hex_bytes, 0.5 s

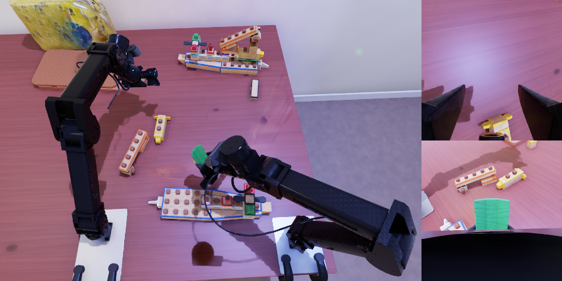R -26 697 303, -68 61 40, 59 13 80, 43. L -225 737 627, 44 86 27, 89 -38 -24, 62. Camera 851, 0 88 47, 100 0 0

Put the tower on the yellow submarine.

7876A689F87A578652FFF9434B888EA7F8ED8FF4B7
